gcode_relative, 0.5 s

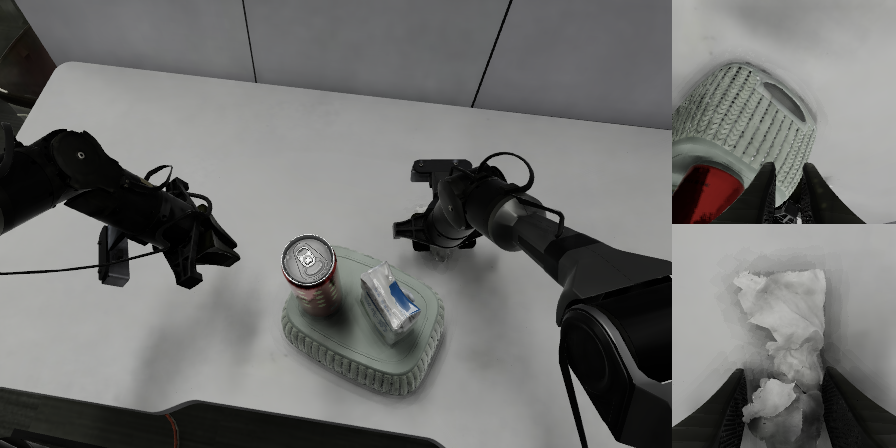R 412 -125 20, 25 5 -97, 23 -97 1, 38. L 278 144 146, 12 -52 -84, 88 44 -15, 13. Camera 34 -39 710, 48 9 -87, 18 -98 0

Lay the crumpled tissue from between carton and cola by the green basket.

T1 G91 G1 X-0.6 Y-0.7 Z10.7 A0.0 B0.0 C0.0 S32.6
T2 G91 G1 X0.0 Y0.0 Z0.0 A0.0 B0.0 C0.0 S11.8
